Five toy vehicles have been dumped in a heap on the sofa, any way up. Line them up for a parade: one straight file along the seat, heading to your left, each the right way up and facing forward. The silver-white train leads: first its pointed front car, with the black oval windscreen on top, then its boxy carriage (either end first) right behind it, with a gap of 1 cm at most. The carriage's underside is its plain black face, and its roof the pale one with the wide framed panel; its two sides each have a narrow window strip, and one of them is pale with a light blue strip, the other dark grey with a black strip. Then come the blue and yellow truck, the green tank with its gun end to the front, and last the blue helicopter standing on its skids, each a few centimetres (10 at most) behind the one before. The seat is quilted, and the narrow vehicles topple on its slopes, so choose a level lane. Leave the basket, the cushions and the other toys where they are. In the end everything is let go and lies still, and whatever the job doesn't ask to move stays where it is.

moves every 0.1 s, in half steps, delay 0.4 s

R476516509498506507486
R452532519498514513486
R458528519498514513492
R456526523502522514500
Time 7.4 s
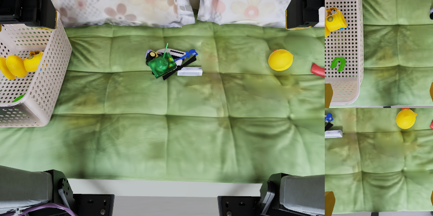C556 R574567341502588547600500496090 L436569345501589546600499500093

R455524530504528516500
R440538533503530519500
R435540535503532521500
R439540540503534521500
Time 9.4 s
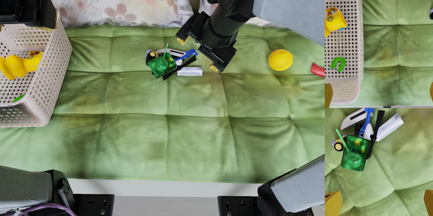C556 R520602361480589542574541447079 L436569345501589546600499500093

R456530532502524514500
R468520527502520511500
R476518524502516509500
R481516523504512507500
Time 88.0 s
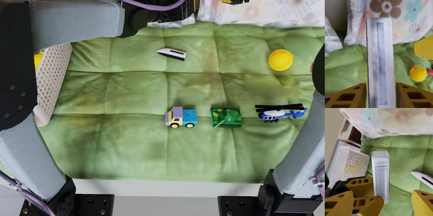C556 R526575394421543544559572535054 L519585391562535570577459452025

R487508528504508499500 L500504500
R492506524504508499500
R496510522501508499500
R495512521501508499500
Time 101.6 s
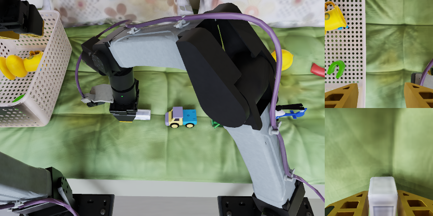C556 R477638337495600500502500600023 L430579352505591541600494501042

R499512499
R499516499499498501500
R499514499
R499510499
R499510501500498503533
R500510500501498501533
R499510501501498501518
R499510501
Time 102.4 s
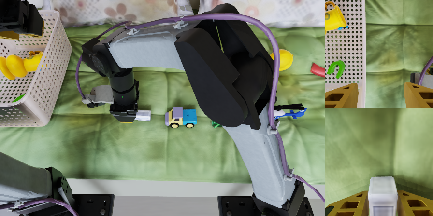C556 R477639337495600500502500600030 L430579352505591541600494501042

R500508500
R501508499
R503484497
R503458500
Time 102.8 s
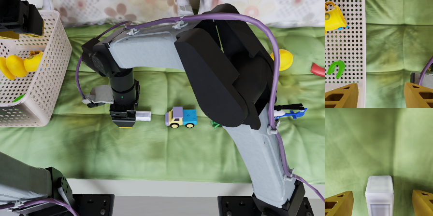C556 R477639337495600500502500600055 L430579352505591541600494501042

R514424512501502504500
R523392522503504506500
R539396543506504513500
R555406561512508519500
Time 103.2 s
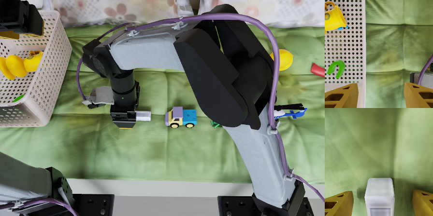C556 R477640337495600500501500600055 L430579352505591541600494501042

R563422567513508523500
R561442564513506523500
R549456563513504526500
R540458564516502529500
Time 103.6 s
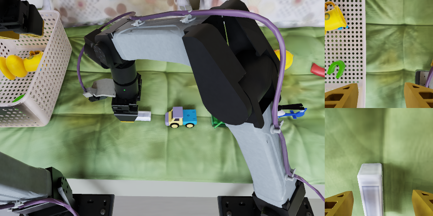C556 R482632342493600502503498600055 L430579352505591541600494501042

R539454570517502531495
R538448574520502533495
R536444575520502533492
R536444575520502533495
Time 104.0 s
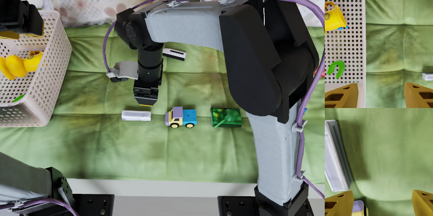C556 R494631352489599505510496599055 L430579352505591541600494501042

R535446574523502534500
R535446571521502532500
R538446571521502532500
R536442575524500532500
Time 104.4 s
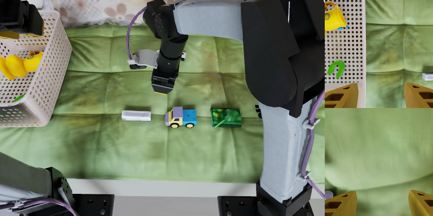C556 R505630364478597512516492598045 L430579352505591541600494501042

R535444577524500532500
R533446575523500531500
R527450571521500529500
R520454566519500526500
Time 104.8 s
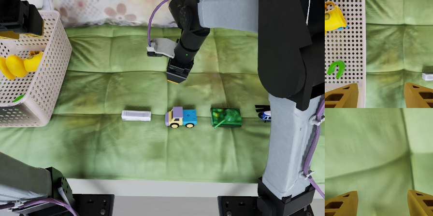C556 R514629374470593518521488597045 L430579352505591541600494501042

R513460561519498524500
R506466551516498521500
R501474545513496518500
R497474544513498518500
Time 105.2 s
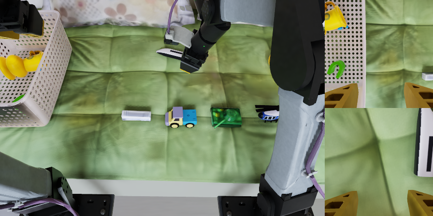C556 R521627382463590525525484595045 L430579352505591541600494501042

R495474542512498516500
R495476539512498516500
R498474540513498515500
R498474540513498515500
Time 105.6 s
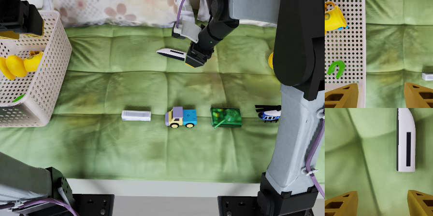C556 R523627387459587528527483595045 L430579352505591541600494501042

R498474540512500513500
R495472537512498513500
R493470531511498512500
R492468524511498512500
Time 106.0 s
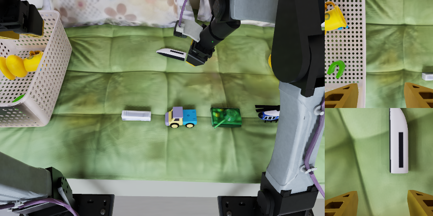C556 R524628389457586529528482594045 L430579352505591541600494501042

R492468524509498510500
R493468522509498510500
R493468522509498510500
R494474517508498509500
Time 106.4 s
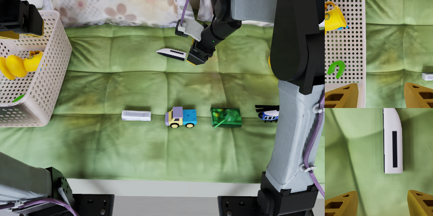C556 R525628391456585529528482594045 L430579352505591541600494501042

R495484510505500506500
R496492504
R497494503
R499496501
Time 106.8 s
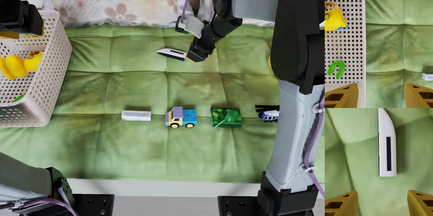C556 R524625393453582532528480594045 L430579352505591541600494501042

hold
hold
hold
hold
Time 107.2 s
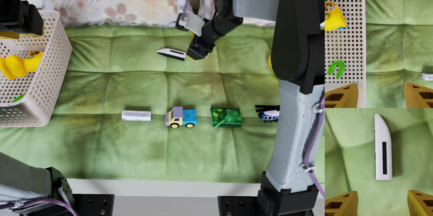C556 R524625394452581533528478593045 L430579352505591541600494501042

R490512509
R478528520
R470544527
R469558523
R471556513
R475544512
R481532515
R485526516
R488528511
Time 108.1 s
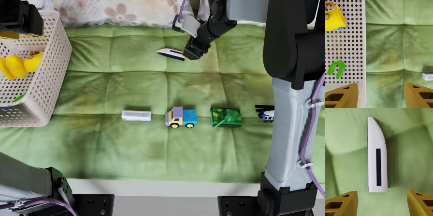C556 R520631397451581532528480594045 L430579352505591541600494501042

R491530508500504494500
R490532507499504496500
R490534507497504494500
R491534505497502494500
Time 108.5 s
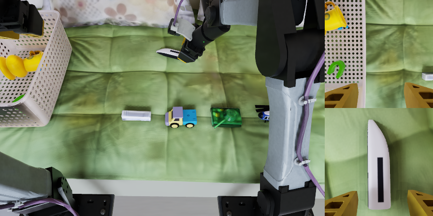C556 R517634399450580533528479594045 L430579352505591541600494501042

R496528504497502494500
R499522501499502493500
R500516503500504494500
R501516501500504494500
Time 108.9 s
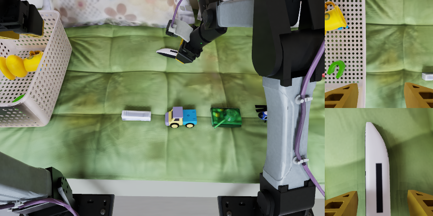C556 R516636400450580533528479594045 L430579352505591541600494501042

R500516500497504494495
R500518497497502494495
R500518497496502496491
R500516497497502497491
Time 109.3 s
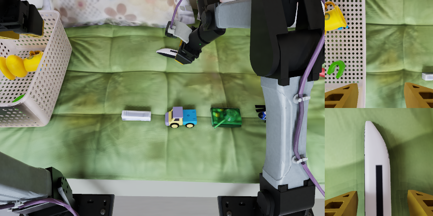C556 R516636401450580534528478593044 L430579352505591541600494501042

R503510497497502497491
R501504499499500499491
R501500499500500500491
R501500499500500500491
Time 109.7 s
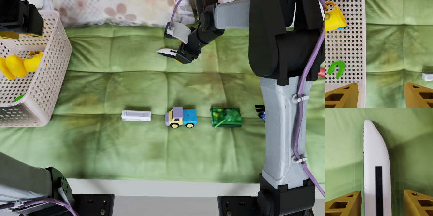C556 R515638401452581534529478593032 L430579352505591541600494501042

R501500499500500500491
R501500499500500500495
R501500499500500500495
R501500499500500500495
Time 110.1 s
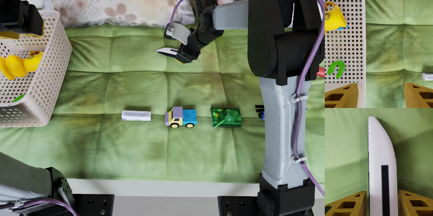C556 R516638401452581534529478593026 L430579352505591541600494501042

R501500499500500500506
hold
hold
R502476493 L510506505499512501511
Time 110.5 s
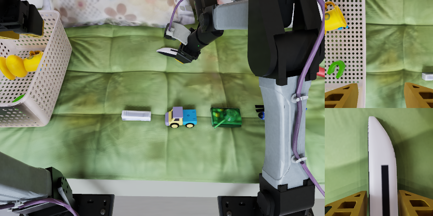C556 R516638401452581534529478593026 L430579352505591541600494501042

R502450490 L518512508499524501511
R490428477511494501500 L532518514497538503506
R477404466523490498500 L539526519494548503500
R476406471524490500500 L536526519496542501500
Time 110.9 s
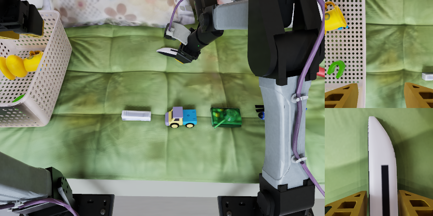C556 R516638401452581534529478593026 L430579352505591541600494501047

R460406480540484502500 L539532522493546501500
R451418488551480502500 L541532522493550501500
R447432478557478500500 L550536525493558501500
R438428483564476501500 L553536525493560501500
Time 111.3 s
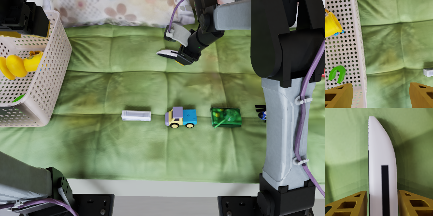C556 R514635395453582533527478594026 L433580354509591540599497485052

R435416491571476503500 L554532524493562501500
R436404499575476505500 L554528524494562500500
R438400500576478506500 L553524522494564500500
R438398497576478506500 L553526517493564501500
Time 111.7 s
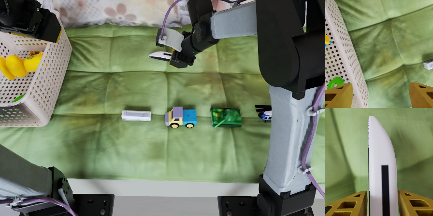C556 R506633387450576542516460591026 L439585357517593533592497460052

R438398494576478506500 L555526515492564500500
R437398493576478506500 L556528508489564499500
R438396492576478509500 L556532505489562499500
R437394490576480509500 L557534503486562499500
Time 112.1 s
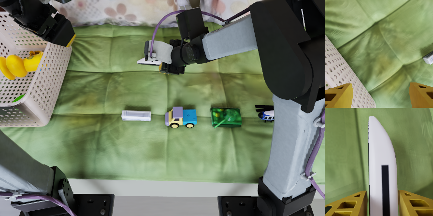C556 R498631383445566551506442581026 L445588361523593529579500439052

R440392487576480509500 L555542498486556499500
R438392486577480511500 L552552498486548499500
R440396485576480509500 L540544491486534497500
R444404483573482509500 L527532489486522497500
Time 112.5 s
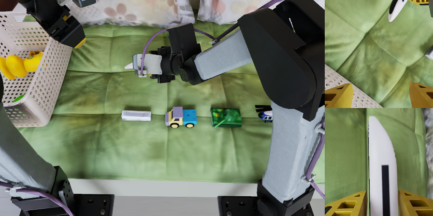C556 R489628378438552558496424564026 L451592365528594521559501419052

R461422490559486508500 L516524488487512495500
R468440489549490506500 L513522488487510495500
R475454490542492505500 L513522488487508495500
R475460488538492503500 L513522488486506497500
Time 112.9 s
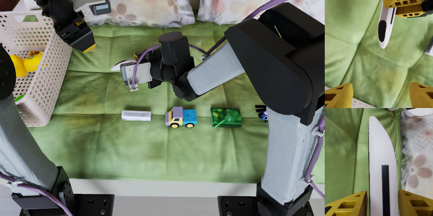C556 R479620374429533562491408539026 L456596367530594515544501410052

R475462488534492504500 L513518488487504498500
R483466491529494506500 L509512486490504498500
R485468492527496505500 L508504488493502498500
R486470491525494504500 L502500490
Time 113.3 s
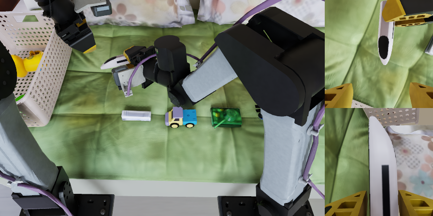C556 R474616372424522562490403522026 L457597367530594514542500409052

R484470488525494504500 L502500493
R484470488525494504500
R488474490522496504500
R490476492517498504500
